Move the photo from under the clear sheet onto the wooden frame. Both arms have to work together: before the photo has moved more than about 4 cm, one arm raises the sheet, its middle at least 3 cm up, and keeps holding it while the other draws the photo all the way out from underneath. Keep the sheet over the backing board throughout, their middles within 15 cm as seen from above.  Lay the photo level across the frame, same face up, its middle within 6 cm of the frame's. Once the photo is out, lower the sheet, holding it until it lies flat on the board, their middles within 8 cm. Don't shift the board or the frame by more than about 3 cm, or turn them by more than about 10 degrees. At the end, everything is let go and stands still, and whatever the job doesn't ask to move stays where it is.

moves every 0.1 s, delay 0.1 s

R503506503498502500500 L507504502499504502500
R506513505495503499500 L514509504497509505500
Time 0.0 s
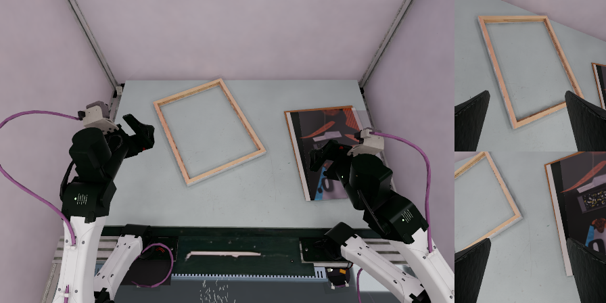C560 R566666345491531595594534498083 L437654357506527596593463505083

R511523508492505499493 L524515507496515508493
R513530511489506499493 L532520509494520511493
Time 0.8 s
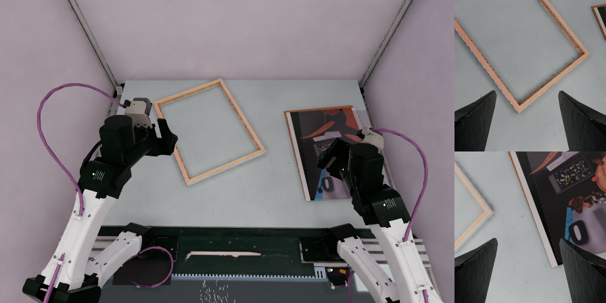C560 R578684350507552585590533472066 L455668361534545583594482472067

R509525509492502508492 L542514505504527512493
R509524509494502509494 L542514504505527511500
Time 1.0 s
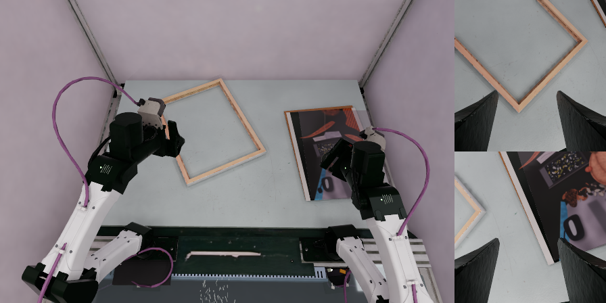C560 R580689351508557582588535467062 L461671362541549577591487460063

R510522508495502510492 L542514504507527511493
R511521508496502510495 L542514504507527510495
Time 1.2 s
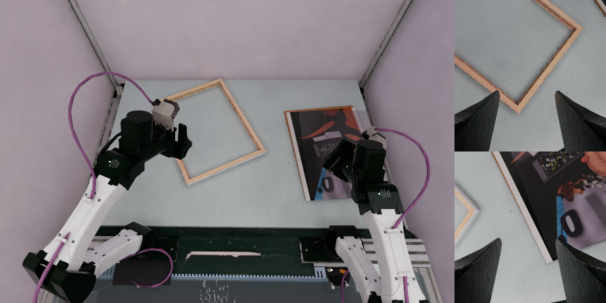C560 R583693351509562578584537461057 L467675362547551572586492449059

R510520508497502511492 L544515503508527509492
R510519508498502511495 L544515502509527509495
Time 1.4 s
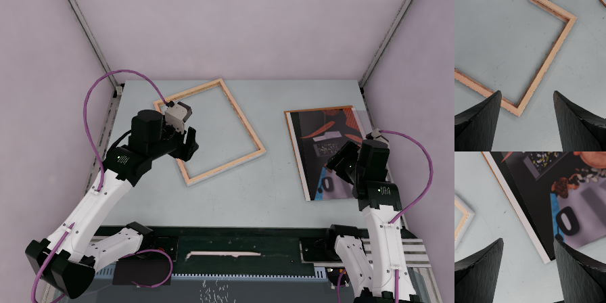C560 R586697352509565575580540456053 L473678362553554566579497438055

R510518507499502511492 L545515500510527508492
R510516506500502511495 L545514500511528508495
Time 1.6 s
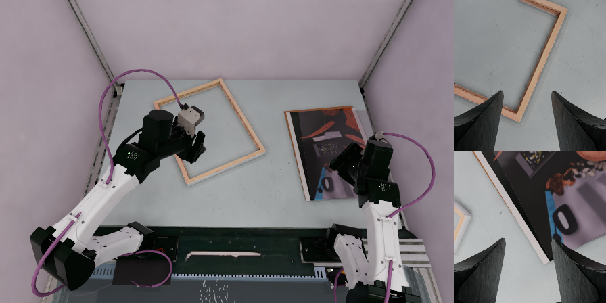C560 R588700352508567574577542453049 L477681362557555561572501431052

R510516505501502511492 L545514499512528507492
R510515505502502511495 L545514499512527507495
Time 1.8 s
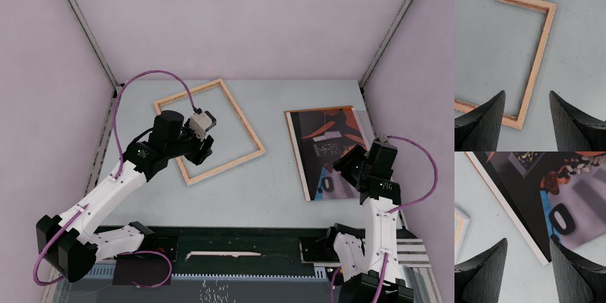C560 R591704352507570571571547448044 L485685362563557553560508420047

R510514504502503511492 L546514497513527506492
R510513504503503511495 L546514496514527505495
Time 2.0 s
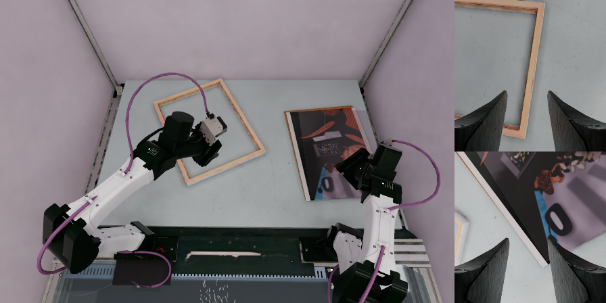C560 R593707351506571570567549445041 L489688361565558549552512415043

R510512503504503511492 L546514495515527504493
R510512502505503512495 L546514495515527503495
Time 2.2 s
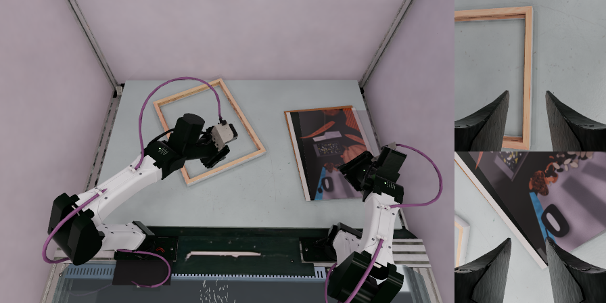C560 R596711351505572570561553441036 L497693360569559541537520409038

R510511502505503512492 L547514494516527503493
R510511502506503511495 L547514493516527502495
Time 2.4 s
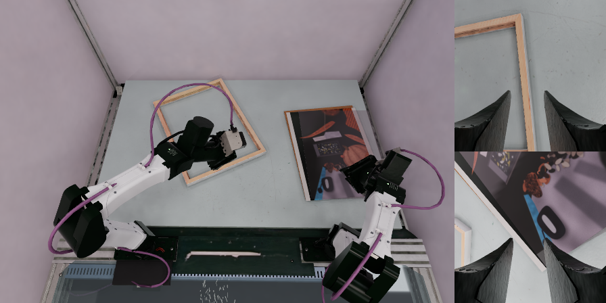C560 R599713350503572569554557438031 L503696359572560536525525407034

R509510501507503511492 L547514492517527501492
R509509500507504510494 L546513491518527500495
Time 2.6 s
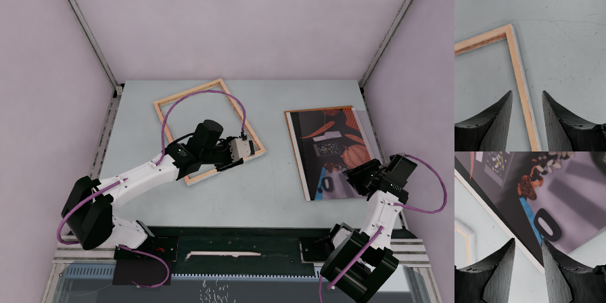C560 R601717350502572569547561436027 L509700358574560530512531406030

R510507499508504510492 L546512490519526499492
R510506500509504510495 L546513489519526499495
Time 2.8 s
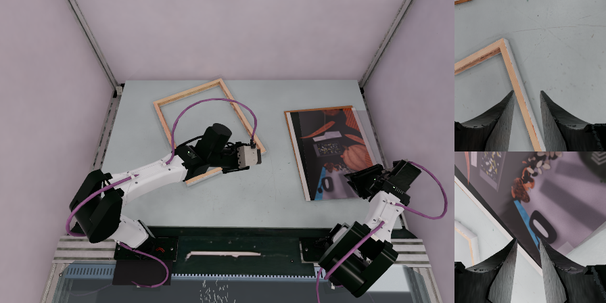C560 R603718349501571570542563435023 L514703357576559526503537407027

R510507499509504510495 L546513488519525498495
R509507498509504509500 L546513487520525498500
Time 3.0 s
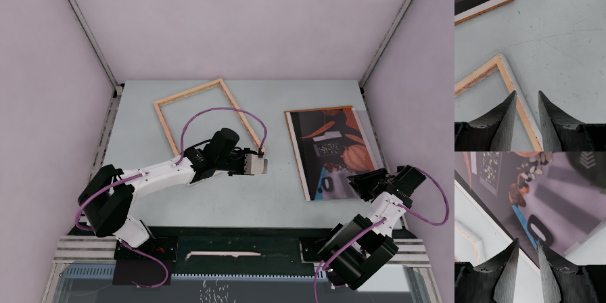C560 R605720348501570571535567434019 L520706355578559522492543410023

R510505497510505508500 L546511487521525496500
R510504497511505508500 L546509486521525495500
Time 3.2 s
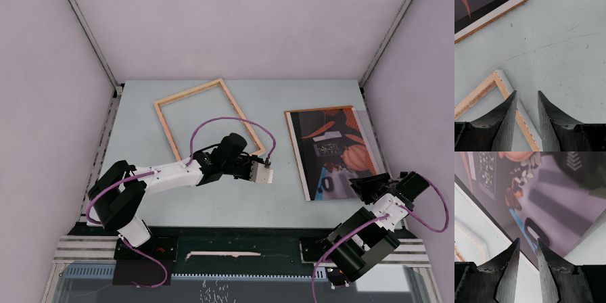C560 R608723346501568573527570434018 L527712352579559516479552417022

R510504496511505507500 L545508485522524494500
R510504496511505507500 L545507485522523494500
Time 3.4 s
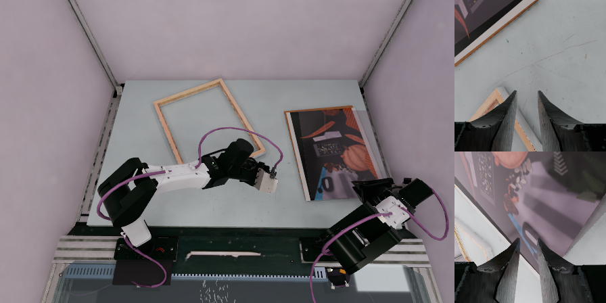C560 R610724345502566575522573435018 L531714351580558513472557423022

R510503495512506505500 L545506483523523493500
R511502494512506505500 L544506483523523492500
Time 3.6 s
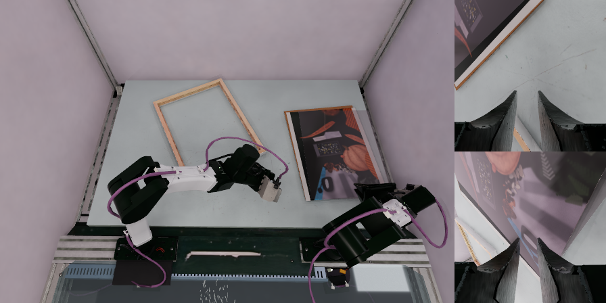C560 R612726343504564577515575436018 L537718348582557510464563432022

R511501493513506503500 L544504484523522491500
R512500492513506503500 L544501483524522490500
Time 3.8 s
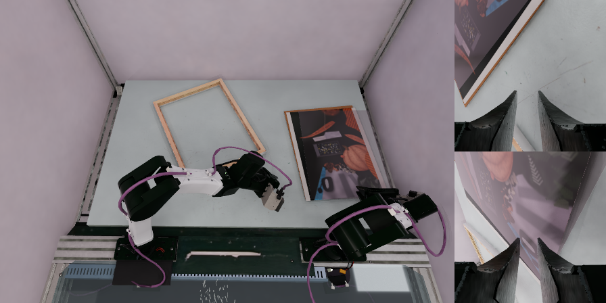C560 R615728341507561579507579439018 L543723345583556506456571445022

R512500491513506501500 L544499482524521489500
R512499491513506500500 L545496482524521488500
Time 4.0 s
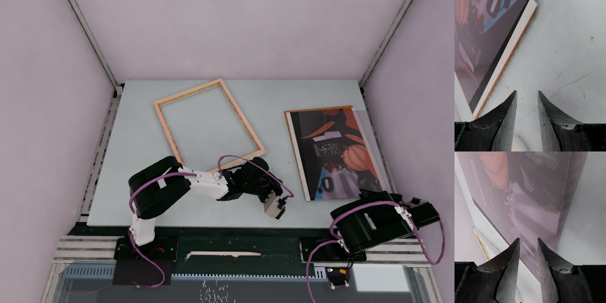C560 R617729339511558581501581442018 L547728342584555503452576456022

R507497496511503498500 L537488488519516488500
R506496496510502497500 L534486489518514488500
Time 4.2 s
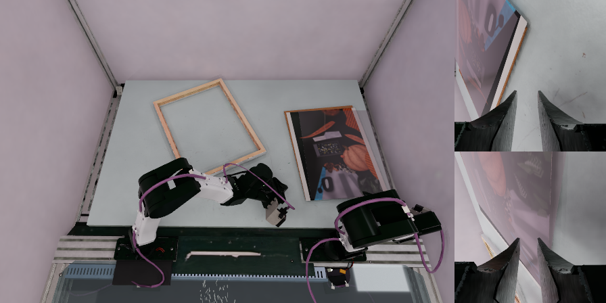C560 R620730336515555582496583445018 L551731339585553500450580467022

R505495497510502496500 L531484490517513488500
R506496495510502497500 L531487488516512488500
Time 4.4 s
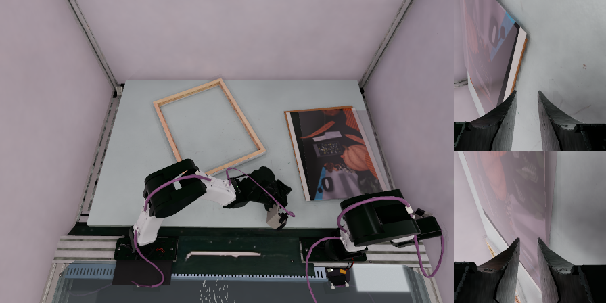C560 R621730336517553583496584446018 L553730339586551500450583473022

R503496497508501498500 L526489490512510490500
R502495498507500497500 L523489491510509491500
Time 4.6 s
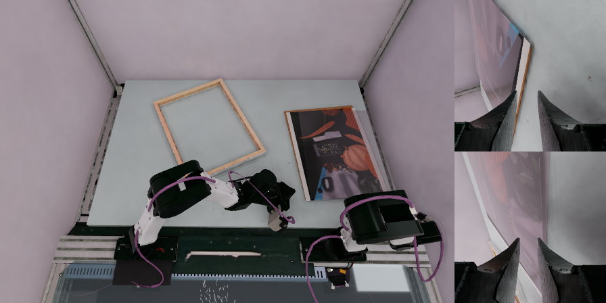C560 R622731334520551584493586449018 L556732337587549498451586483022

R501494499507499496500 L521486493510508491500
R501495498506500497500 L522485493509507491500
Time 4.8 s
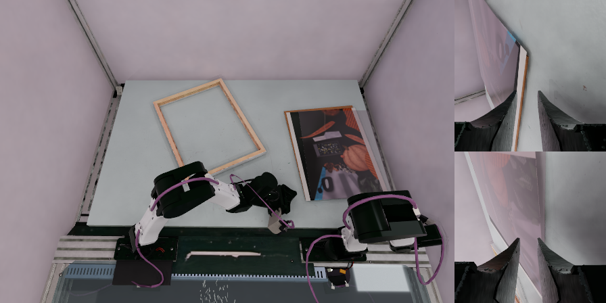C560 R623731334522550584494587450018 L557732336588548498452587486022

R501496498506500497500 L520487491509507491500
R500496499506500497500 L519489490508507492500
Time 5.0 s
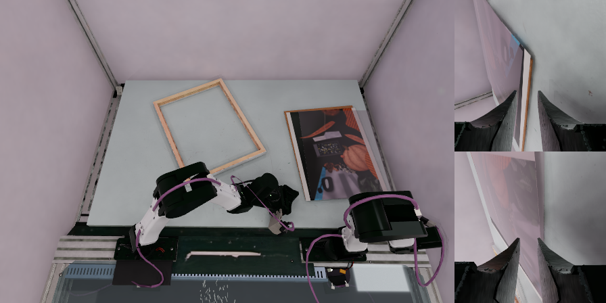C560 R624731333524549584494587451018 L559732336588547498453588491022

R500496499506499497500 L519489491508507492500
R500496499506499498500 L518489493507506492500
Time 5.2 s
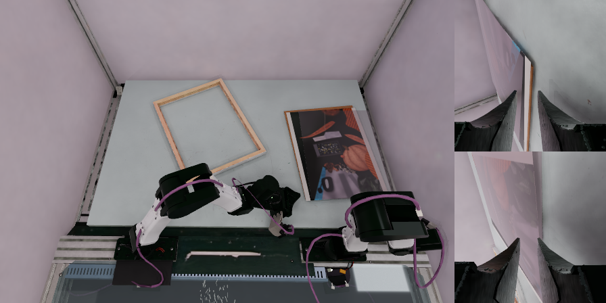C560 R625731332525548584493588452018 L560733334589546497454589495022

R499495500505498498500 L516487495506505493500
R498495502505498497500 L514486496504504493500
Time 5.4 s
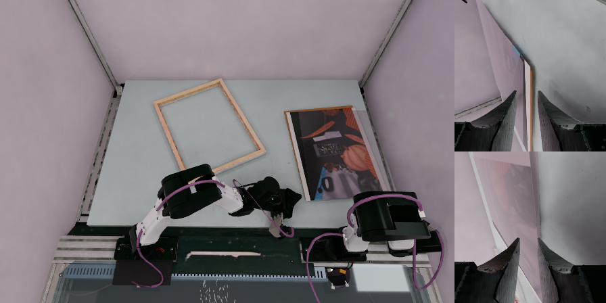C560 R625732331526547584492588453018 L561734334589545496455589499022

R497494503504497497500 L513485496503503494500
R497494503504497498500 L512485497502503494500
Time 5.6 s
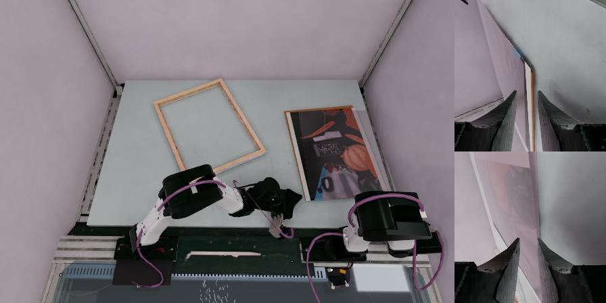C560 R625732331527546584493588454018 L561733334590544496456590500022

R496494503504497499500 L511487496501503495500
R496494503504497499500 L511488497501502495500
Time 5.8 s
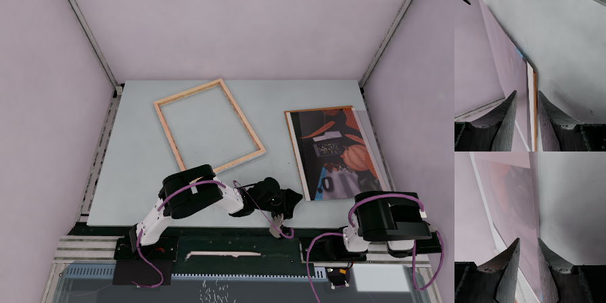C560 R625732331527546584494588454018 L562733334590544496456590501022

R497495503504497499500 L510489497501502496500
R498496502503498499500 L506493496500502497500
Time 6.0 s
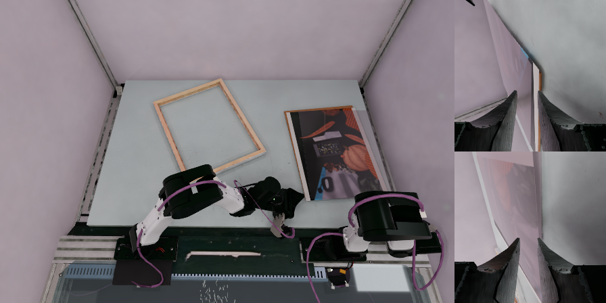C560 R625731332526545586494589455018 L563731334591542496458591502022

R499498501 L502498497
hold
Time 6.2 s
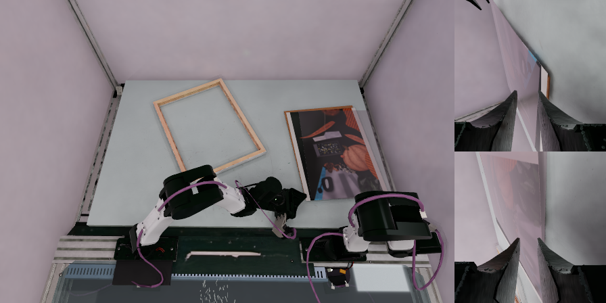C560 R624730332525543587495590457018 L565730333592540495460592503022

L499502500
L499502501
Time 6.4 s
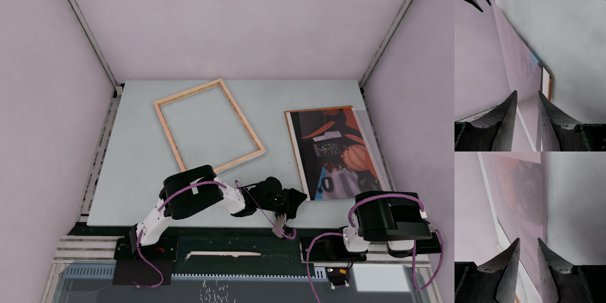C560 R624730332525542587496590457018 L565730333592539495461592503022

L499502501
L499502501
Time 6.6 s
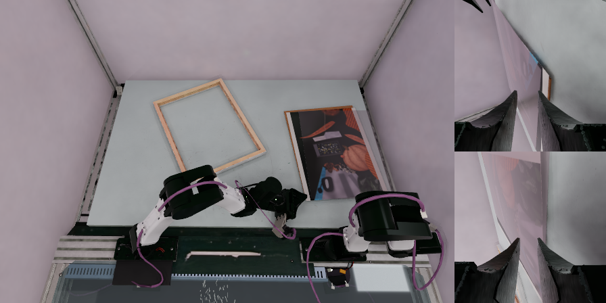C560 R624730332525542587496590457018 L565730332592540494460592503022

L499502501
L499501501
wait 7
R501509498
R502516496
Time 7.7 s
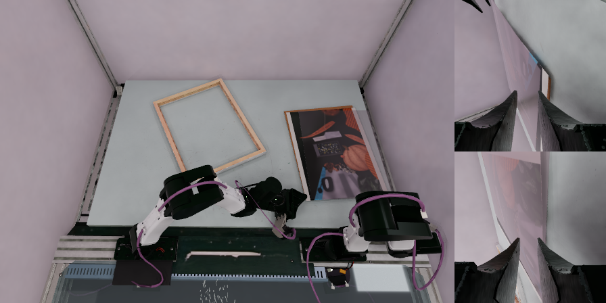C560 R625730332525542587496590457018 L565730332592540494460592503022

R502515497
R502515498498500499500
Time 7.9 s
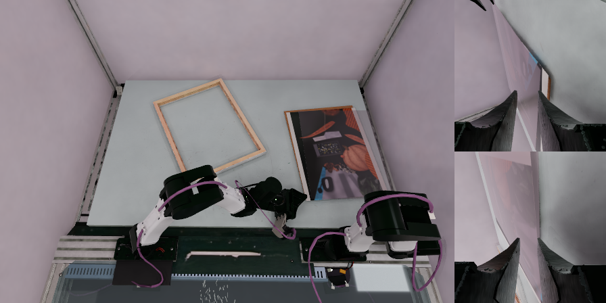C560 R624734331524544587491590457018 L565730332592540494460592503022

R503512499497500496500
R504513499496501497500
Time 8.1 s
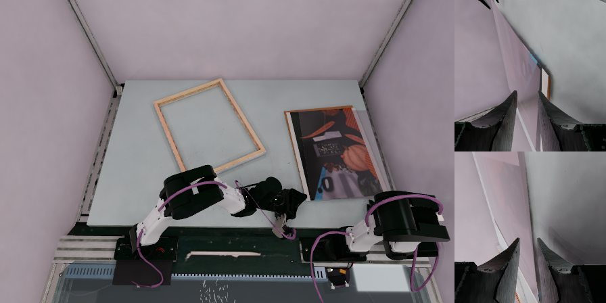C560 R625735331525543587493590457018 L565730332592540494460592502022

R503513498496502498500
R504512498494503499500
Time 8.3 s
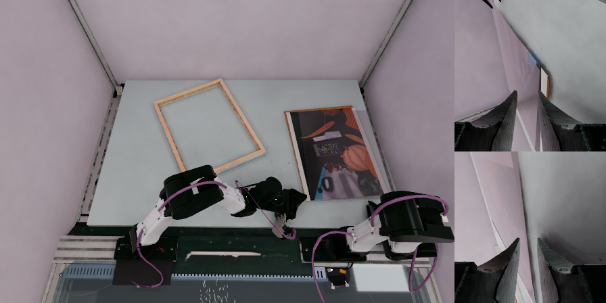C560 R625737331525544586492590456017 L564730332591540494460592502022

R505512498493504500500
R504512497492504500500
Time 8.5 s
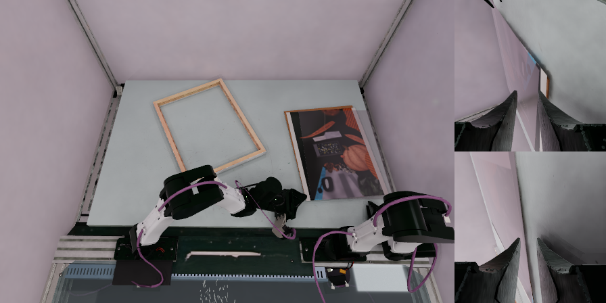C560 R625737331526543586493590457017 L564730332591540494460592502022

R504512499492503501500
R503511500492503501500
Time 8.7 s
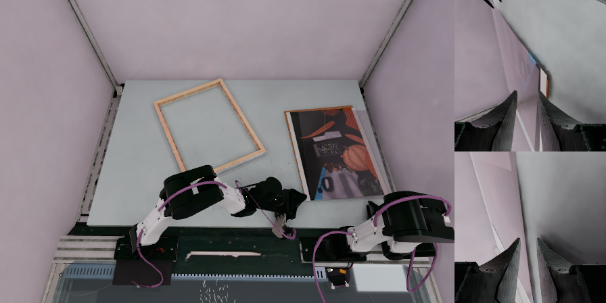C560 R625737331526543586493590457017 L564730332591540494460592502022

R503511502493503501500
R502511503493503501500
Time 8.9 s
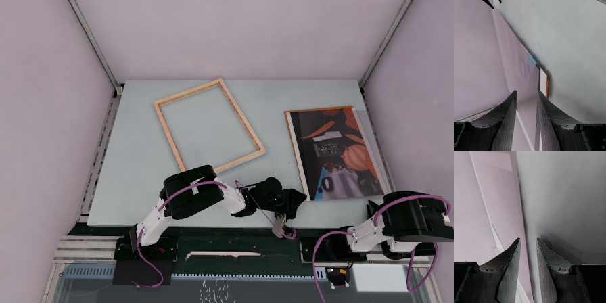C560 R625737332526544586493590456016 L564730332591540494460592502022

R502511501493503502500
R501511499493503502500
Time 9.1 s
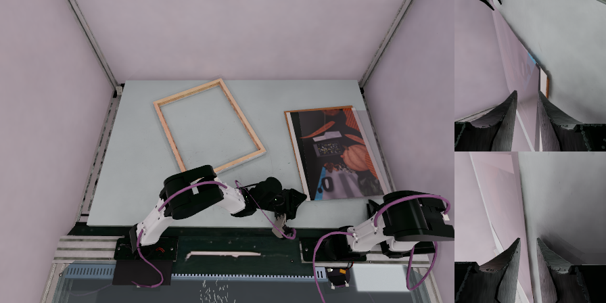C560 R626737333526544586494590456016 L564730332591540494460592502022

R501511497493503502500
R501511497494503502500
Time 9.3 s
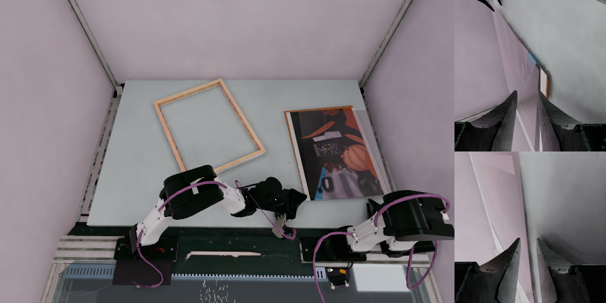C560 R626737333526544586493590456016 L564730332591540494460592502022

R501511497494503502500
R501511497493503502500
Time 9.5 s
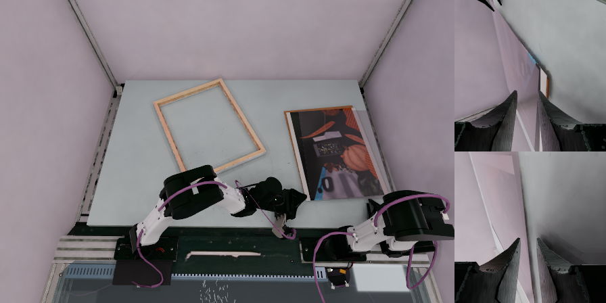C560 R626737333526544586493590457016 L564730332591540494460592502022

R500511497493503501500
R500511497493502501500
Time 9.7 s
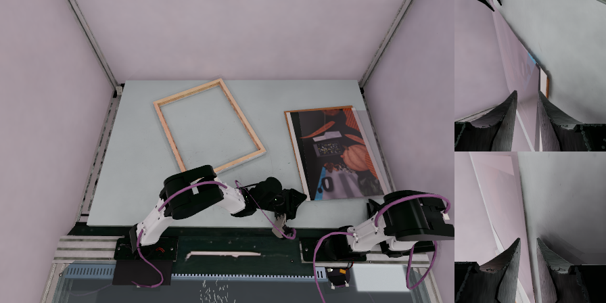C560 R626737333526544586492590457016 L564730332591540494460592502022

R500511496493502501500
R500511496493502501500
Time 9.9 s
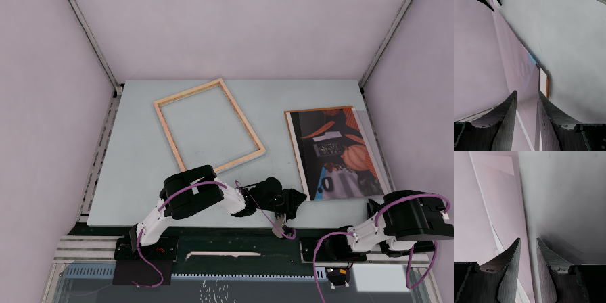C560 R626737333527544586492590457016 L564730332591540494460592502022

R500511496493502501500
R500511500494502501500
R500511504494503502500
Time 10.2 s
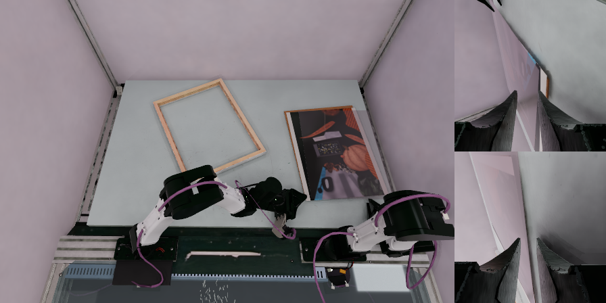C560 R626737333527544586493590456016 L564730332591540494460592502022

R500511506494503502500
R500511506494503502500
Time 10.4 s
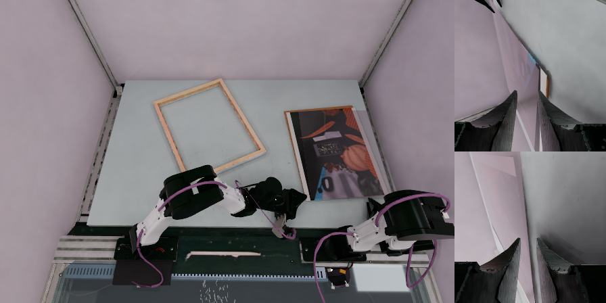C560 R626737335526544586493590456016 L564730332591540494460592502022

R500510503494504502484
R500510500495504502484
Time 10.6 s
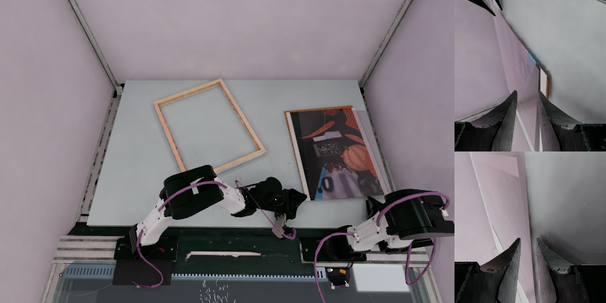C560 R626737336526544586494589456013 L564730332591540494460592502022

R500507499496503502491
R500504499498502501500
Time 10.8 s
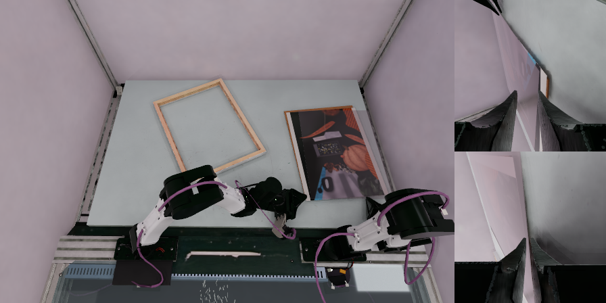C560 R625738336527545585493589455004 L564730332591540494460592502022

R500503500
R500502500499500500500
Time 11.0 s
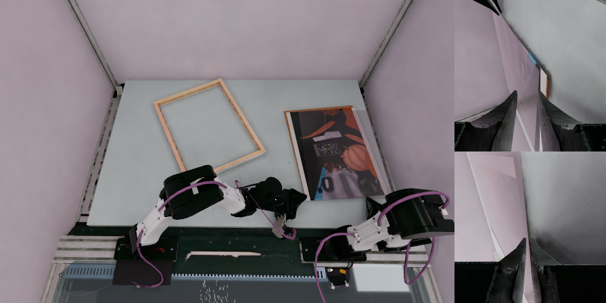C560 R625738336527545585493589455004 L564730332591540494460592502022

R501501500
R500500501500500500497
